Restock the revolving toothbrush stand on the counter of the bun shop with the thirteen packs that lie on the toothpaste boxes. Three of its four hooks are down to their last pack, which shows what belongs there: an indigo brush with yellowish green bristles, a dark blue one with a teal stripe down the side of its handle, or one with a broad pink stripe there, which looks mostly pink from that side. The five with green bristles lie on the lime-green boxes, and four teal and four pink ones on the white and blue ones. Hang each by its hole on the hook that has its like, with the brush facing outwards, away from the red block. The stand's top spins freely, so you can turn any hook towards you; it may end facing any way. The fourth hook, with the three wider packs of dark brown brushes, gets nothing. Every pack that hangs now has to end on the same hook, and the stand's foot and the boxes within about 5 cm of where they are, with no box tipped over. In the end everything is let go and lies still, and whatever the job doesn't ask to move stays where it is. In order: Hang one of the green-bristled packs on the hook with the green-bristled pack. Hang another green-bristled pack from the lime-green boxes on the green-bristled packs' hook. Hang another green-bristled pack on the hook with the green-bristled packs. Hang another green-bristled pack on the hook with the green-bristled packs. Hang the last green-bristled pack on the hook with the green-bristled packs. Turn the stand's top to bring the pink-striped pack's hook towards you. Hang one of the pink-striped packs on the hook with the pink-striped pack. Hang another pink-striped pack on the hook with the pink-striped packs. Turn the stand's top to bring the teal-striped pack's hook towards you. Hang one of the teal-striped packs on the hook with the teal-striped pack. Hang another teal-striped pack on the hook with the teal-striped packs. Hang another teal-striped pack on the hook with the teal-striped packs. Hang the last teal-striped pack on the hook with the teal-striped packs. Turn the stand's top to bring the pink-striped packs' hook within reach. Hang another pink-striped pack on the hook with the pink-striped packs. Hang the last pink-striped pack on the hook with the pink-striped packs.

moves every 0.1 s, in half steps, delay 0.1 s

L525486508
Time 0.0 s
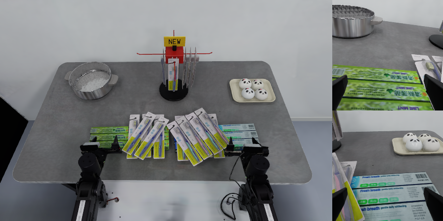C556 R579701352500525597600502499092 L428703356504529595599486500093

L552472516501502503500
L550458520506500502500
L548452521508496501500
L552452521506496502500
L556450522506498500500
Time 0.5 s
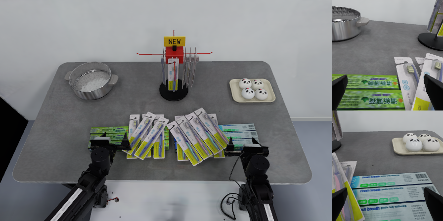C556 R579701352500525597600502499092 L441698359508532595599489495093

L532464517507496499500
L536468517504498500500
L551464518504500501500
L563456521504502501500
L538470513
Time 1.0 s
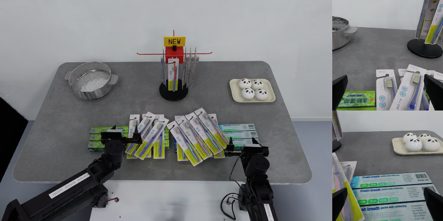C556 R579701352500525597600502499092 L453690363508530595599492494093

L538472513
L549468517502500501500
L563460521504502501500
L540472514
L540474514502500501500
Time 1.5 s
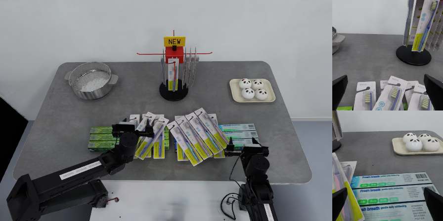C556 R579701352500525597600502499092 L465683367509529595599493492093

L550470516501500503500
L564464519500502504500
L539480511
L538480513500502504500
L550474516
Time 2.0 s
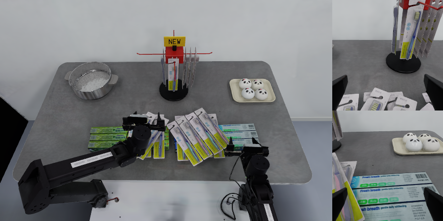C556 R579701352500525597600502499092 L477676371510529595599495491093

L564466519500502504500
L540480512
L539482511500502504500
L552476516
L560470517500504504500
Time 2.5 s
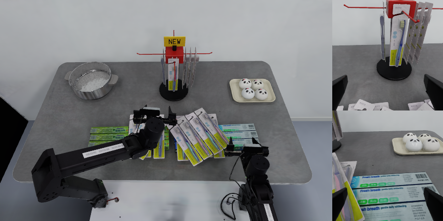C556 R579701352500525597600502499092 L489670375512528595599496489093

L540482512500502506500
L533488509500500506500
L533488509500500506500
L531488508
L525490508
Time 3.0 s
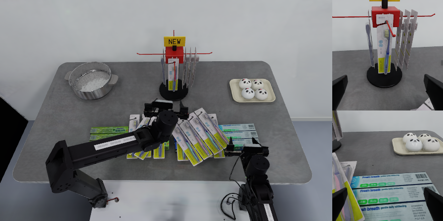C556 R579701352500525597600502499092 L499664378513528595599497487093

L519494506500502506500
L516498504
L516498504
L518498503
L516498502
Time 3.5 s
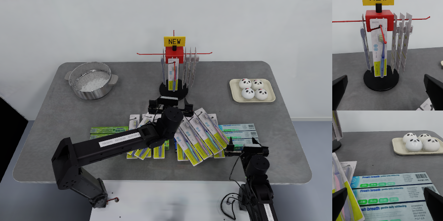C556 R579701352500525597600502499092 L503662380513528595599499486093

L516498502
L510502502
L504504501
L502504501
L502504501
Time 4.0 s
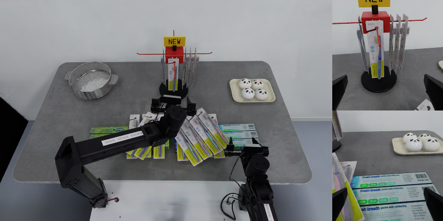C556 R579701352500525597600502499092 L506661380514528595599499486093

L502504501
L502504501
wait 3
L481518493487504506492
L462536487475508509492
L447548481466512510487
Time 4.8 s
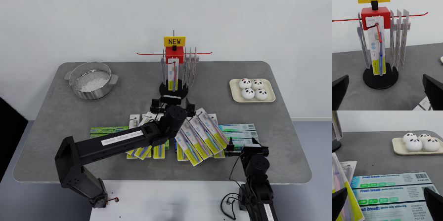C556 R579701352500525597600502499092 L504663380513533593599502485088

L444554478461514510491
L445558476460514510487
L445558476460514510491
L446556474461514510487
L446554474461514510491
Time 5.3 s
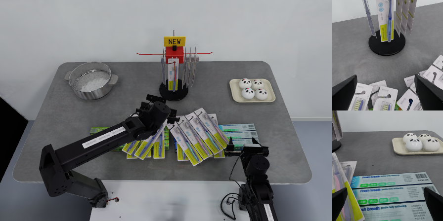C556 R579701352500525597600502499092 L489677375517563576596505474065

L446554474461514512487
L446554474461514512491
L446552472461516510487
L446550472461516510490
L448546473464516509486
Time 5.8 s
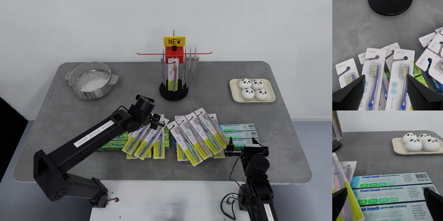C556 R579701352500525597600502499092 L476689370516583554593504465047

L456542476468514509491
L467532480475512507495
L479530487481508503493
L488526493487506501493
L493524495491504501500
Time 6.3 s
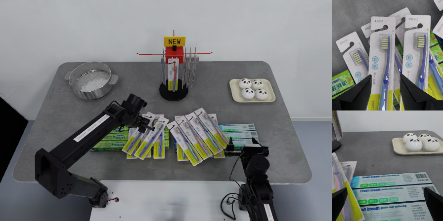C556 R579701352500525597600502499092 L467698366514593534590502457032

L495520496493504501500
L494516498494504500500
L494516498494502500500
L497516497494502500500
L497514497494502500500
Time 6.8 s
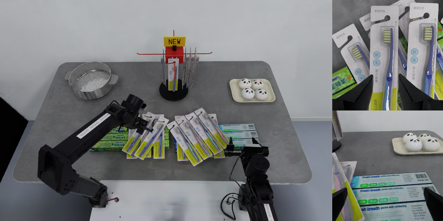C556 R579701352500525597600502499092 L465703365512595529590502455030

L496512499
L499508497
hold
hold
hold
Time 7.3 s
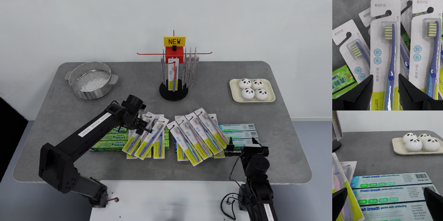C556 R579701352500525597600502499092 L464705365512596527589502455030

L509516506
L513530511500502496500
L514534514
L513524511
L509518510
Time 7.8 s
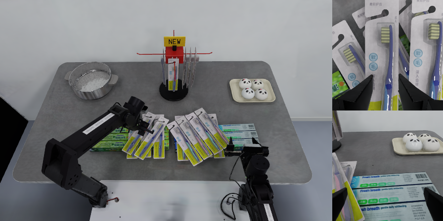C556 R579701352500525597600502499092 L466710367514596526589500454030

L506516507
L504516506
L504514506
L504514506
L505514504
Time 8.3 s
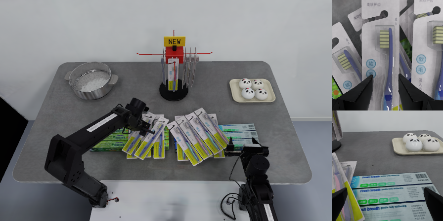C556 R579701352500525597600502499092 L467714368514595526589500454030

L503510503
L503504503
hold
L502500501501500498470
L502500501501500498470
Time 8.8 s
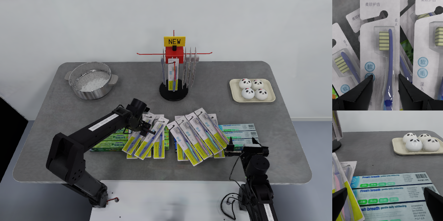C556 R579701352500525597600502499092 L468715369514595527589500454025

L500500500500500500481
L500500500500500500480
L501500498500500500480
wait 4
L506464496505498498490
L513428494510494496490
L526418493524488494490
L532432489531484493490
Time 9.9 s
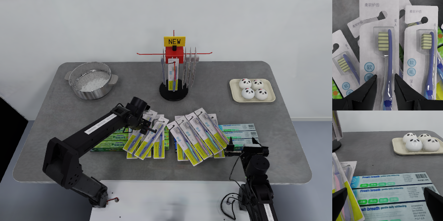C556 R579701352500525597600502499092 L471707368516593532589500455020

L538444491535480493490
L540442501538478491490
L542444508539476490490
L542446513539476490490
L541448516541476488490
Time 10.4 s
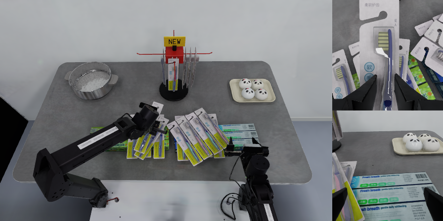C556 R579701352500525597600502499092 L481694366516580558594506466020

L542450519541478488490
L543454521540478490490
L545454522540478490490
L545454527541476488490
L546454529542476487490
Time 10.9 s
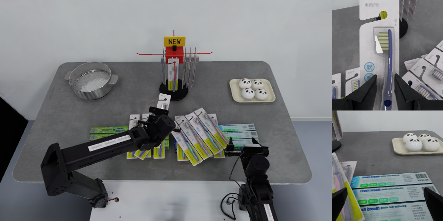C556 R579701352500525597600502499092 L493684370511558581598508481020

L546460531539478488490
L542464530537482489490
L529472524527486491490
L517480526519488495490
L512486529514490497490
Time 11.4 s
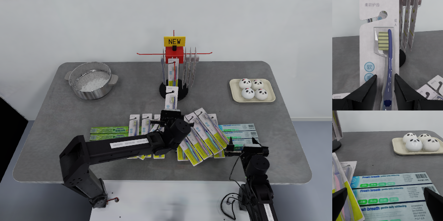C556 R579701352500525597600502499092 L503677375504535594600503494020

L509490527512492498490
L506492524510494497490
L505492519509494499490
L503494519509494499490
L503494519507494499490
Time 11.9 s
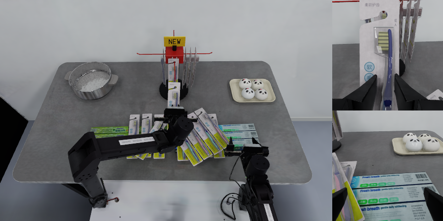C556 R579701352500525597600502499092 L506676380502528596600502498020

L502494518507494499490
L501496513504496500490
L499496508
L498498506
L499498504
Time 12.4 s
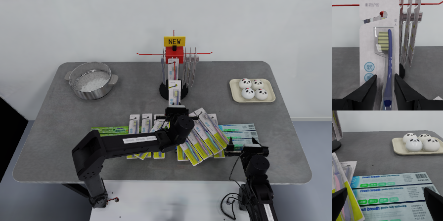C556 R579701352500525597600502499092 L506676382501525597600501499020

L499498504
L497498503
L497500503
L497500503
hold
hold
